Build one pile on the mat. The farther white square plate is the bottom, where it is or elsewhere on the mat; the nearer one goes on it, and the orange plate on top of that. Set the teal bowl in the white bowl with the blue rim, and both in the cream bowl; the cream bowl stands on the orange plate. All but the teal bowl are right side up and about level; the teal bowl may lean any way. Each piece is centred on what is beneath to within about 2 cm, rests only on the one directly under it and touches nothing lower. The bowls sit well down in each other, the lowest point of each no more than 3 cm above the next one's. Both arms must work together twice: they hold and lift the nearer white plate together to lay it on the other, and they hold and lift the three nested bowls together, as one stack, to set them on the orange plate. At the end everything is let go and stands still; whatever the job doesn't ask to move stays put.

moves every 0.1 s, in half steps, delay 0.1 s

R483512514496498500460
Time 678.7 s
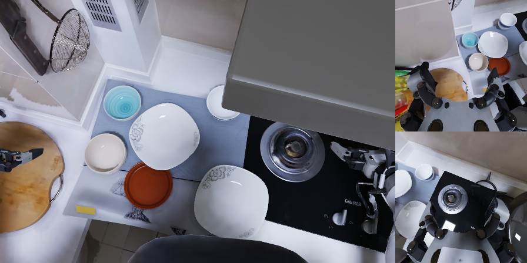C571 R593678306486558580599501517122e601689195 L398671305539558572587501451121e386678197

R468522527494496503460
R457530536492494503460e530474521
R453530540490494503460e535468527
R455536538488494501460
R452532543490494503464
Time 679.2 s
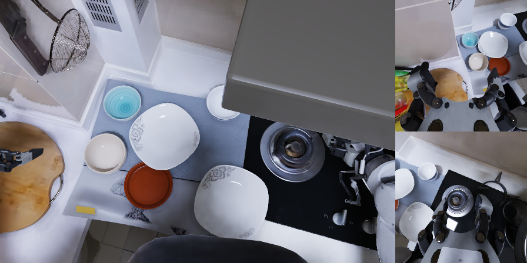C571 R583686314481563575598505520050e604686201 L398671305539558572587501451121e386678197

R450532545492494505479e504486548
R448532543490494505491e504484548
R453534540490494501500
R452530543490494503500
R448532543490494505500
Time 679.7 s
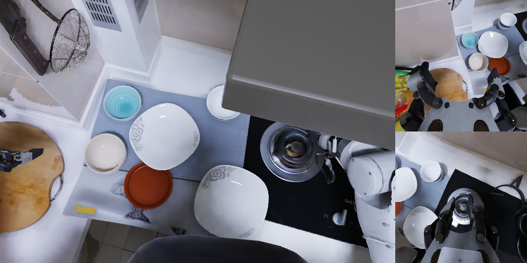C571 R571694324476569568596510525029e603684213 L398671305539558572587501451121e386678197

R448530545490494505500e483490554
R446532543490494505500e485488554
R450530543492494503500
R448530543490494503500
R446530545490494505500
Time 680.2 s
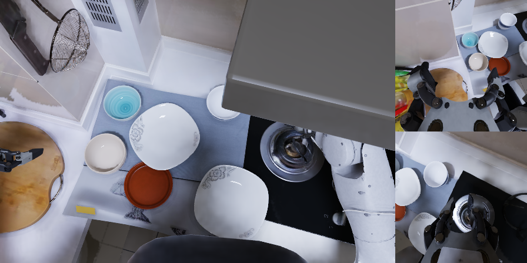C571 R558703335470574561595515528029e597682225 L398671305539558572587501451121e386678197

R446530545490494505500
R446532543490494505500
R446530543492494505500e467480551
R446530543492494503500e465478551
R451530539490494503500
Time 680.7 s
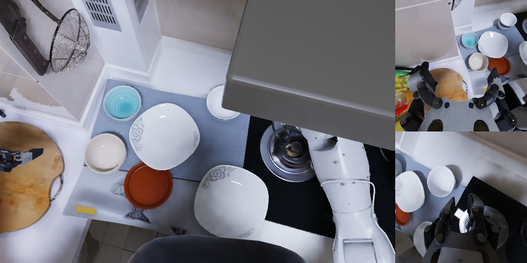C571 R546711345465577553593521531029e588680237 L398671305539558572587501451121e386678197

R455524536492494503500
R464518527494496503500
R470514523496498502500
R476512518496498502500
R479510514
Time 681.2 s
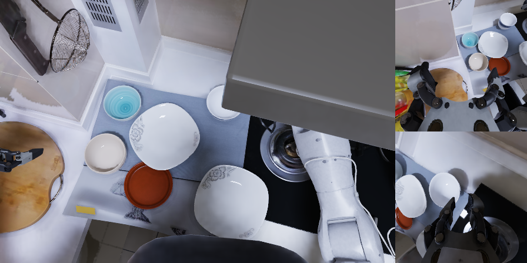C571 R538716352462579548591525533029e580676245 L398671305539558572587501451121e386678197

R483506514498498500500
R485506511
R491502507
R490504505498498502500
R491506507
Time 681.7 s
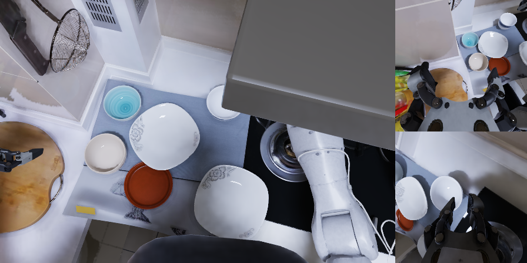C571 R536718354461580546591525534029e577674249 L398671305539558572587501451121e386678197

R489504507
R487502507498498500500
R491502507
R494500505
hold
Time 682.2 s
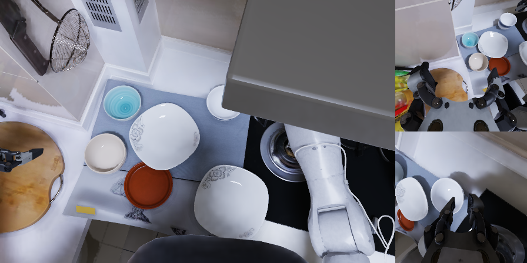C571 R534719355460580545590527534029e574673250 L398671305539558572587501451121e386678197

hold
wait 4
R496520496
R489540495500500498500
R489550491
R489544491
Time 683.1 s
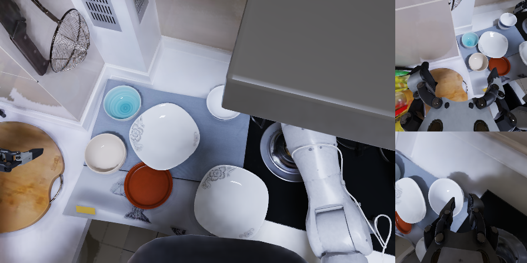C571 R532724355461580545591525534029e573673250 L398671305539558572587501451121e386678197

R495526494498500500471
R497514494498500500471
R498506498500502500483
R498504498
R498504496
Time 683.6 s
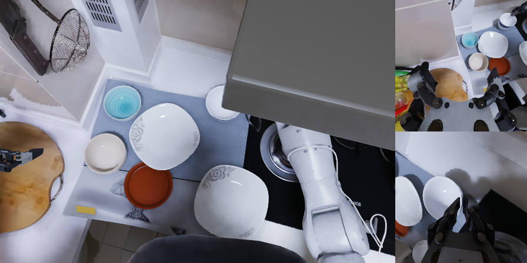C571 R532727355461580545591525533006e573674250 L398671305539558572587501451121e386678197

R500504496
R500490496
R500476498
R494446499
R486420497
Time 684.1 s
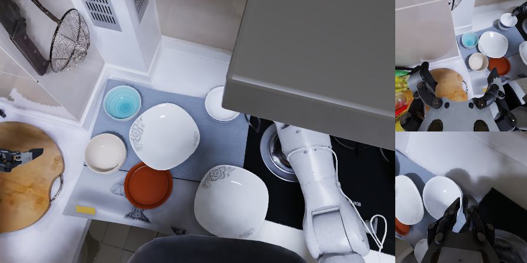C571 R531724353462581543591525533006e573674249 L398671305539558572587501451121e386678197

R488436503
R497470506
R504494502
R504494502
R504494502
R502494502
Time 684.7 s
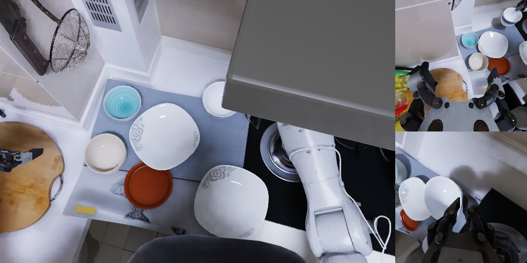C571 R529717353461581545591525533006e574674250 L398671305539558572587501451121e386678197

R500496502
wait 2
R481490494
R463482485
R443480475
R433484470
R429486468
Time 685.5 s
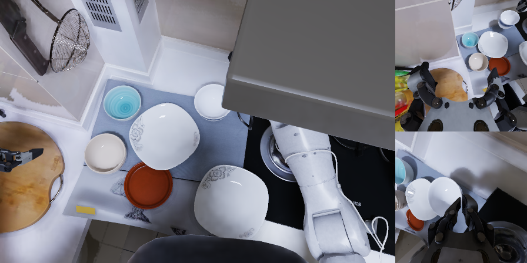C571 R521711350461580546591526532000e572675249 L398671305539558572587501451121e386678197

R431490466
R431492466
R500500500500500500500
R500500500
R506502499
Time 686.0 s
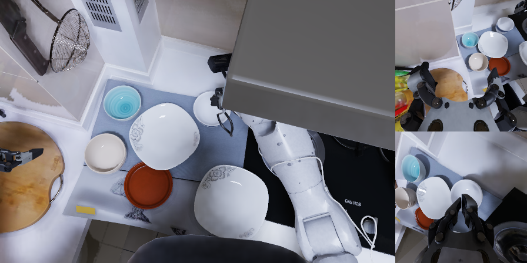C571 R513709347461580546591526532000e569677249 L398671305539558572587501451121e386678197

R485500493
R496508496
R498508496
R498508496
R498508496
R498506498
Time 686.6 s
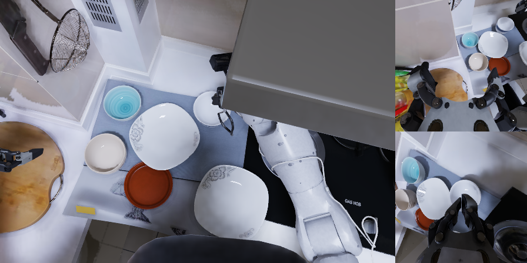C571 R511708346461580546591526532000e569677249 L398671305539558572587501451121e386678197

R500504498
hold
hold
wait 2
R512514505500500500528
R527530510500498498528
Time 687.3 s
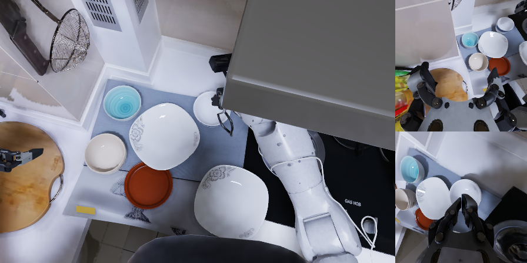C571 R511709346461580546591525533006e570677248 L398671305539558572587501451121e386678197

R543544514498500498522
R548546516498500498505
R543550514
R537552511498500498500
R520550504
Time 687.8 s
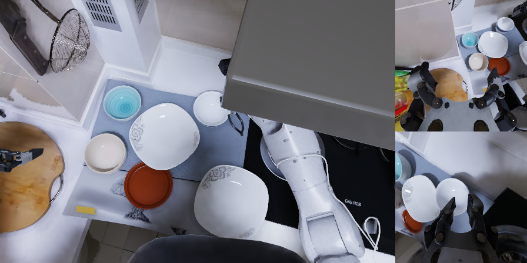C571 R521721349462581545591524534028e571677248 L398671305539558572587501451121e386678197

R504544500
R496536496
R492530497
R496518498500500500473
R498508498500500500473
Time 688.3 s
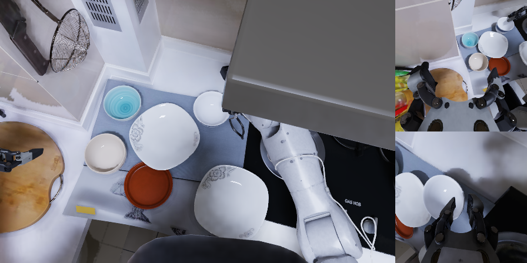C571 R521729349462581544591524534017e570679247 L398671305539558572587501451121e386678197

R500502500500500500484
R500502500500500500495
R500502500500500500495
R500500500500500500495
R498488500
R498474500
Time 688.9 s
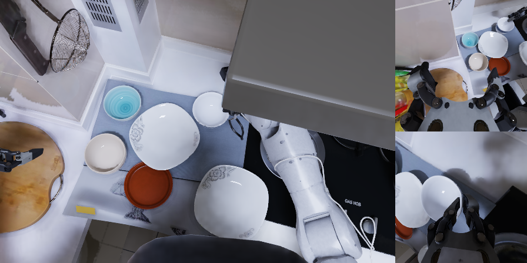C571 R521729349462582544591524534007e570678247 L398671305539558572587501451121e386678197

R492444499
R486418499
R488438503
R495468507
R502492504
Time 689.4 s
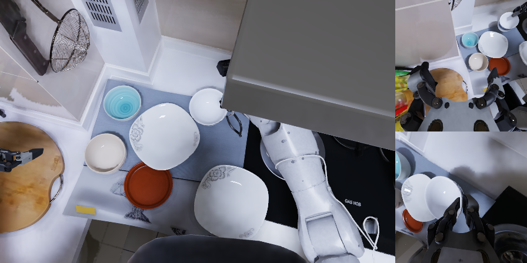C571 R518718347462582544591524534006e571677248 L398671305539558572587501451121e386678197

R502494504
R502494504
R502494504
R502494502
R502496502
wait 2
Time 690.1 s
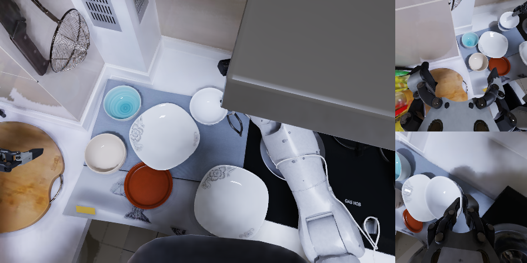C571 R519718348462581544591524534006e570677248 L398671305539558572587501451121e386678197

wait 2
R481490492
R462482483498500502495
R442480475
R431482470498498502495
R427484469498496504495
R429484468
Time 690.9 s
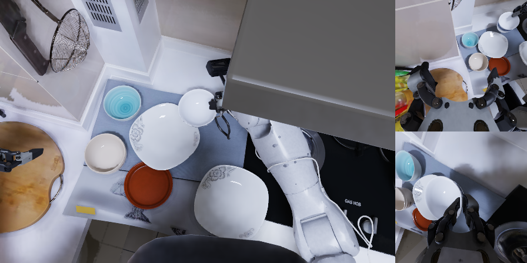C571 R507712343461581543591526533006e567678248 L398671305539558572587501451121e386678197

R431488468
R427490467498498502495
R427494467e482500504
R427496467498498504495e482498504
R429494470
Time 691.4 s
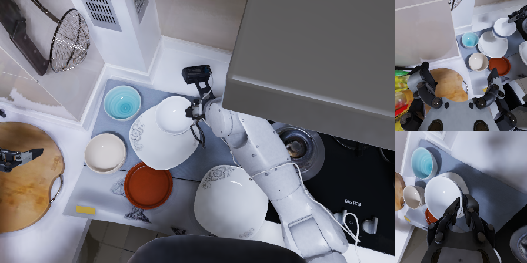C571 R490710335459581542590529532006e561679248 L398671305539558572587501451121e386678197

R429494470
R427498467500498504495
R425500467
R427502467
R427500467498498502495
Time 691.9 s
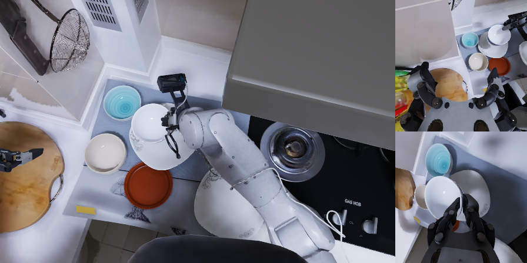C571 R474709329457580542589530533006e554679248 L398671305539558572587501451121e386678197

R429502466
R429502466498498502495
R427502467498498504495e466492501
R427502467e464492499
R431500468498498502495
